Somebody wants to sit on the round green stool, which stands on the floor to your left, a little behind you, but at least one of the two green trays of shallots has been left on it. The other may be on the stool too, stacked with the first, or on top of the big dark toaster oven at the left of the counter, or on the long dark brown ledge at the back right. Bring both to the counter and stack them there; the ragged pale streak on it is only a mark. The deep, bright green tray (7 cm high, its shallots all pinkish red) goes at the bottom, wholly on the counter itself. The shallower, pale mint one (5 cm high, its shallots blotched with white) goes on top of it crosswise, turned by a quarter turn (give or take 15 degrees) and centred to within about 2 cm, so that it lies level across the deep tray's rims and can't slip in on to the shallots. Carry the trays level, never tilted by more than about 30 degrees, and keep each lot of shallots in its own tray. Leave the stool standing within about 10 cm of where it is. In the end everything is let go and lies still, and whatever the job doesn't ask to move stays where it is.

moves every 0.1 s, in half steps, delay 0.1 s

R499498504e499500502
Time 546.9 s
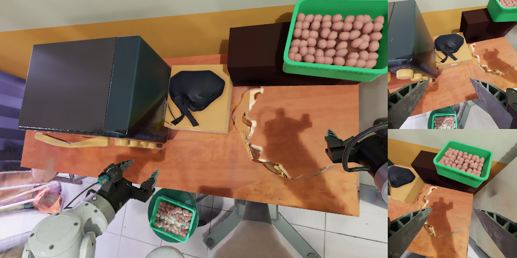C571 R549629268495582557599497513082e591565163 L425631245515583554595502470083e420572133

R500492513501500503500e498496506
R500484527505498504500e494492511
R499478542509496505500e491488516
R501474555511496506500e488486523
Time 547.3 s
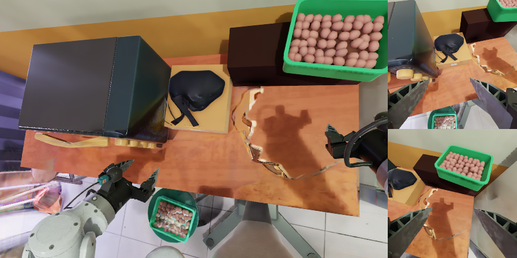C571 R548626273492580560599499515082e590564165 L425631245515583554595502470083e420572133

R502470566511496506500e486484531
R501466574513494506500e483482539
R499462580513490504500e480482542
R500460582514486502500e478482548
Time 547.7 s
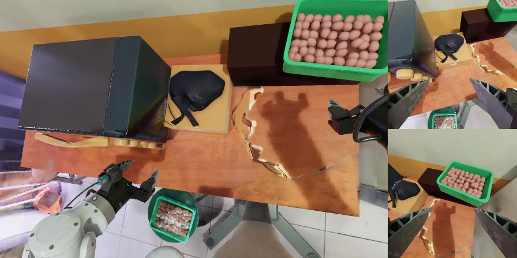C571 R548619287485573566598501521082e587560172 L425631245515583554595502470083e420572133

R499462586515482501500e476482553
R498466583513480498500e474484559
R497476581510478495500e473488563
R494482576509474492500e471492568
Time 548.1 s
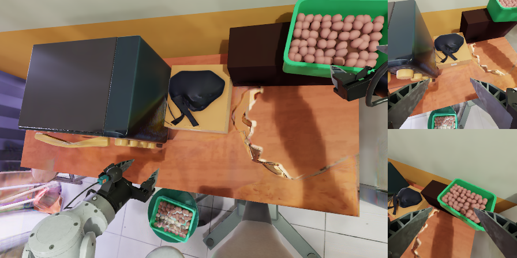C571 R547611304474566570593497536082e582558183 L425631245515583554595502470083e420572133

R488492568506470489500e471496570
R487504559502468486500e470500572
R486516550499464483500e468504574
R485526539494464481500e468510574
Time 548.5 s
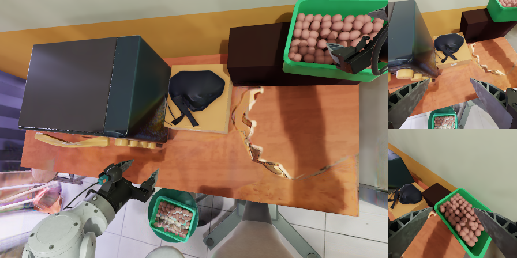C571 R543610315463567564580488558082e577558196 L425631245515583554595502470083e420572133

R491538529490464480500e468514572
R492546518488462477500e469518570
R498556508483464475500e469522568
R503558499480468477500e471526564
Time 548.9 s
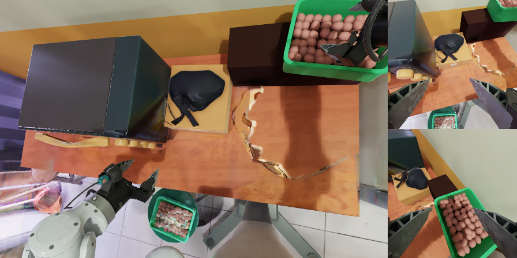C571 R542617318459577549562483577082e572560208 L425631245515583554595502470083e420572133

R506558494478470476500e473528558
R511556487478472476500e474530555
R511552485478474478500e475530551
R514544482477478480500e477528545
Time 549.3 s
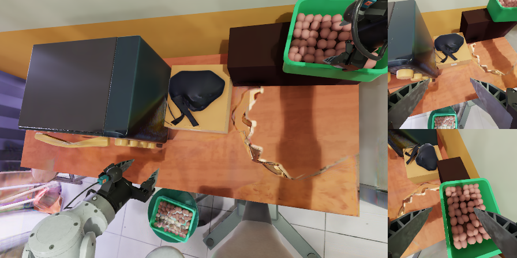C571 R544628315465589528541488591082e566565219 L425631245515583554595502470083e420572133

R514538482478482482500e479528537
R514532483482484484500e484524530
R511526487487488487500e486518523
R505518491490492491500e489514515
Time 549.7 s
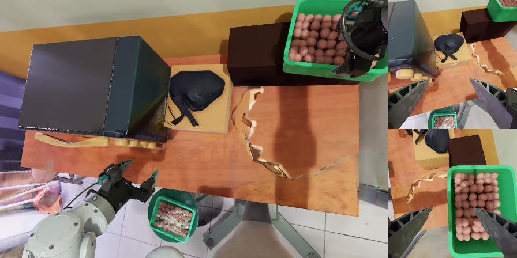C571 R547636310475596509527498596082e563570227 L425631245515583554595502470083e420572133

R506510494494496494500e492510510
R501504498e496504505
hold
hold
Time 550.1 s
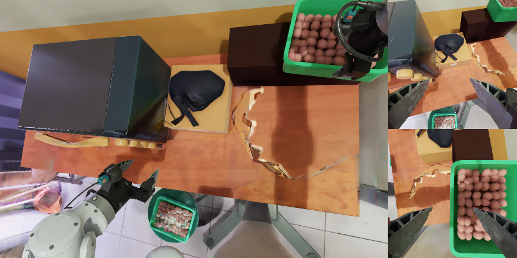C571 R548637309477597506525500597082e562571228 L425631245515583554595502470083e420572133

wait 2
R500506500500500500460
R500512500500500500460
R501516498498500499460
R501516496498500499471
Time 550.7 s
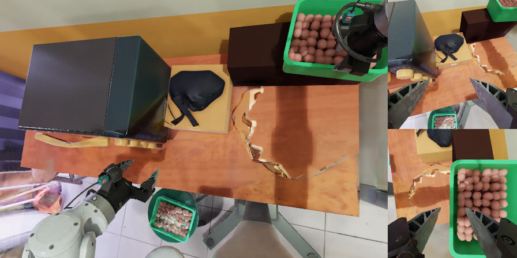C571 R548638309477597506525500597037e562572228 L425631245515583554595502470083e420572133

R501516498500500500483
R501516498500500500494
R501514498
R499516497
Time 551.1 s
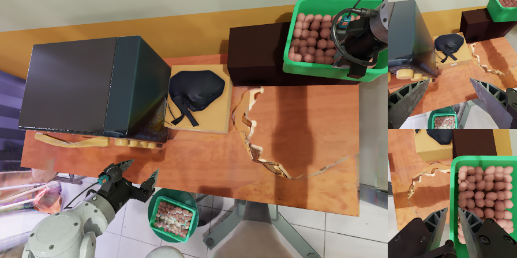C571 R548641309478597506525500597020e562572229 L425631245515583554595502470083e420572133

R499520497
R501524498
R499526496
R499528491
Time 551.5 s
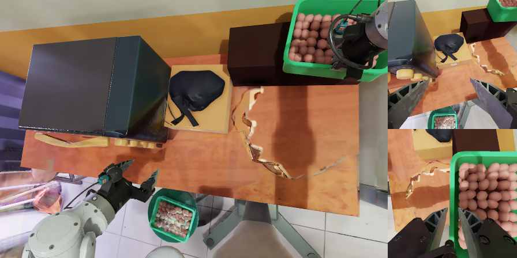C571 R548646309478597506525499597020e562572229 L425631245515583554595502470083e420572133

R499528491
R498524493
R499524496
R499526497
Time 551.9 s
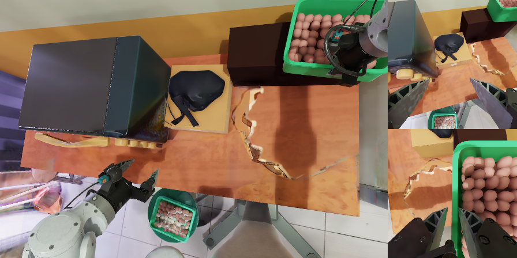C571 R548651308478597506525500597020e563572229 L425631245515583554595502470083e420572133

R501528498
R499528497
R499518497
R499512497
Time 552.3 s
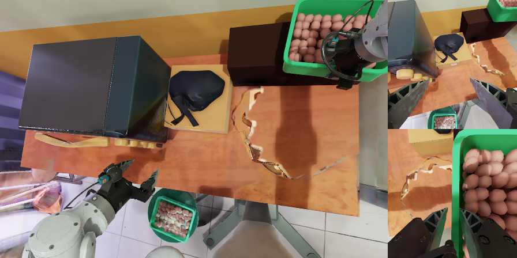C571 R548656308478597506525500597020e564573229 L425631245515583554595502470083e420572133

R500512500
R502510507499500502480
R504508512499500502480
R502506507497500501492
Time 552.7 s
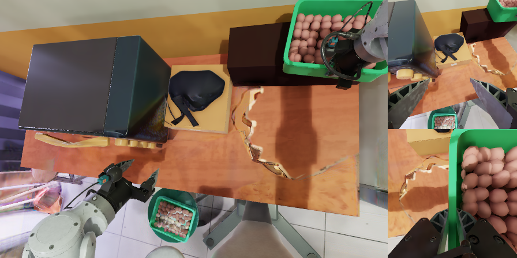C571 R548657309477597506525500597004e564574230 L425631245515583554595502470083e420572133

R501506504
R501506503
R500500500501500498500
R500496500
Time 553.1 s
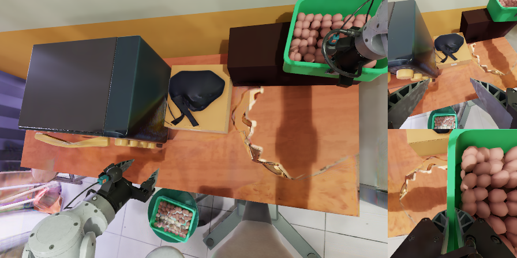C571 R548657310477597506525500597004e564575231 L425631245515583554595502470083e420572133

R500484500505500497496
R500472500507502498496
R499462502509502499496
R500458506511502499496
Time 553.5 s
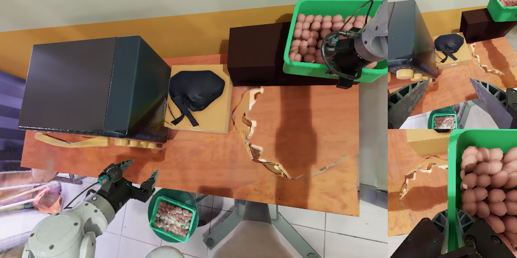C571 R548654309479597508525498597005e564573229 L425631245515583554595502470083e420572133

R500470506508502501496
R501478509506502500496
R501484511
R501484511
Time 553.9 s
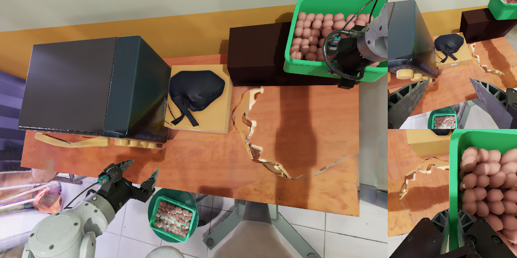C571 R548653308479597509526496596005e564571227 L425631245515583554595502470083e420572133

R499484510
R499484510
R499486508
R500490506
R499496504
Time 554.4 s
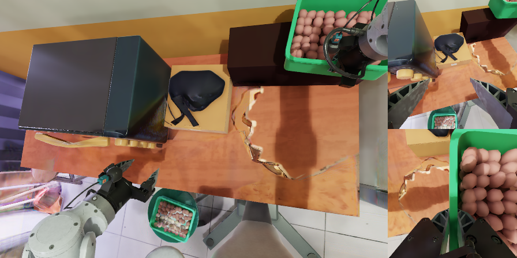C571 R548651309479597511527495596005e564571227 L425631245515583554595502470083e420572133

hold
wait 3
R499498497500496500496e501498498
R496496486500486500496e505494491
R493494470503474499496e510486482
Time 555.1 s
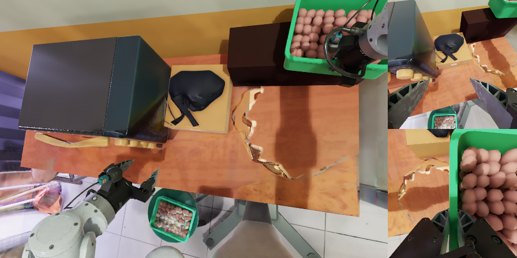C571 R548650309479597511522494597005e564570226 L425631245515583554595502470083e420572133

R488492454503462499496e513478473
R484490440503450499496e515476467
R481488429502442501496e519474462
R479488417500438500496e521474456
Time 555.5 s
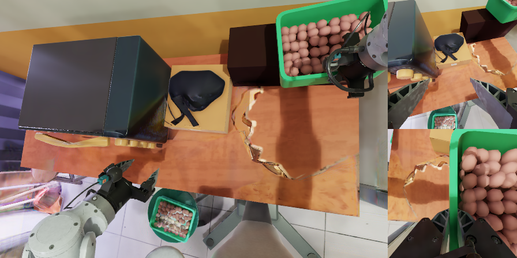C571 R546648298477597506488491599005e567566220 L425631245515583554595502470083e420572133

R479488409500434500496e522474452
R481488403500430500496e522476451
R486490403498430499496e522478451
R491492406498434499496e521482454
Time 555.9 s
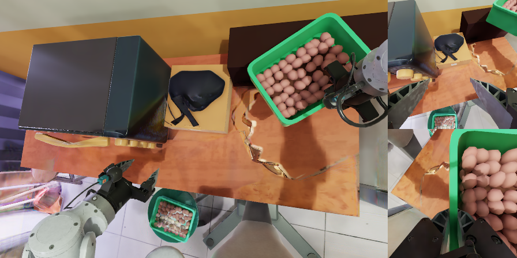C571 R543646282478598496447491584005e570562212 L425631245515583554595502470083e420572133

R494494414499442497496e520486458
R498496428499452497496e516490463
R499496445496462499496e513494475
R501500465496478499496e507498485
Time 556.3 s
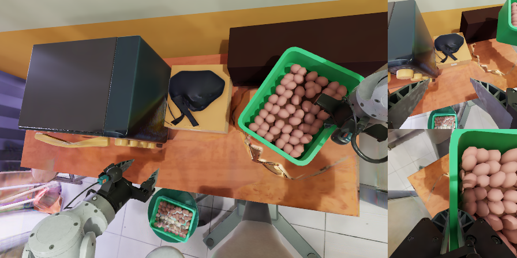C571 R543645266484598487417493555005e574559205 L425631245515583554595502470083e420572133

R499502483498492499496e504498493
R499504491
R497504495
R497504495
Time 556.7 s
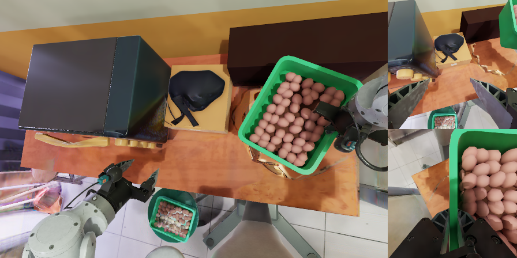C571 R543645264485598487415494552005e574558203 L425631245515583554595502470083e420572133

R497504495
R497504495
R499504496
R499504496
R499502497
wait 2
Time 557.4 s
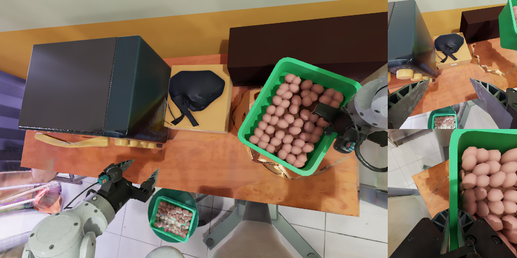C571 R543645264485598486415494552005e575559204 L425631245515583554595502470083e420572133

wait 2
R502508501e503504505
R504532501499496497496e505510516
R506562502497490495496e507518532
R506592496496486494496e508528545
R503612490494482494496e512538554
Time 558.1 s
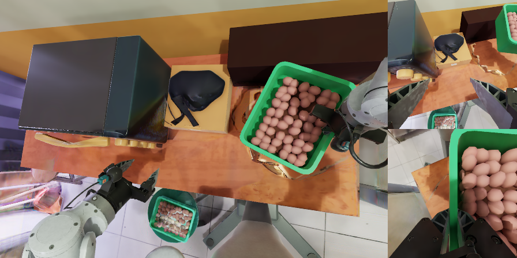C571 R544655265489598486412497546005e576562209 L425631245515583554595502470083e420572133

R500624481493476496496e514546559
R492630472494472500496e514552559
R485628463493470502496e515556557
R479620455492470506496e514558553
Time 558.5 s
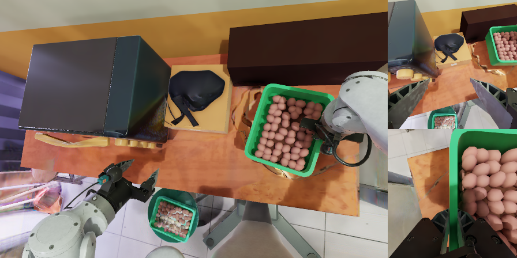C571 R544680262495598482404500528005e578571219 L425631245515583554595502470083e420572133

R474606450493470508496e513556544
R474588450492474510496e512548535
R476564456492480510496e508538526
R485538470496488507496e506524515
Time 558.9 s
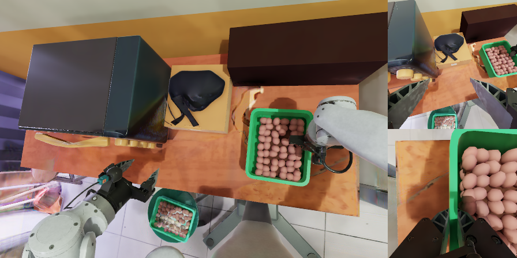C571 R540696256493597479401496512005e580580226 L425631245515583554595502470083e420572133

R491516482e503510505
R494504492
R496502494
R497502495
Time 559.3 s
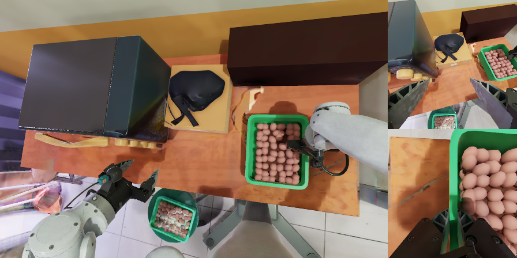C571 R539700253492597478401494509005e580582228 L425631245515583554595502470083e420572133

R497500495
R497500495
hold
hold
hold
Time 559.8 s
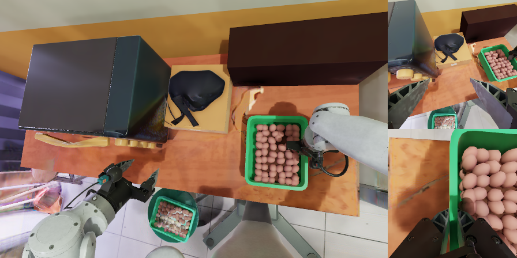C571 R539700253492597477401493508005e580582228 L425631245515583554595502470083e420572133

hold
R500506500
R500512500
R500514500
R502514501
R501512503
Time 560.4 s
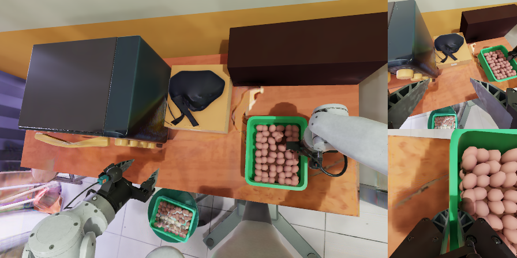C571 R539702253492597477401493508005e580583229 L425631245515583554595502470083e420572133

R500512500
R500510500
R500510500
R501512503
